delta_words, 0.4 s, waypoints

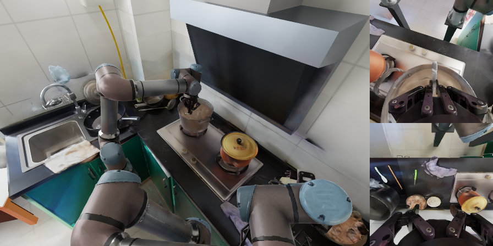R 364 594 216, 36 89 28, -62 0 79, 87. L 37 777 924, -10 97 -20, -86 1 51, 10. Camera 999, 0 69 72, 100 0 0

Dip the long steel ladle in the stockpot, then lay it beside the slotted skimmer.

L left 47 up 67 away 30 tipaway 27 cw 6 tipright 15 close 10
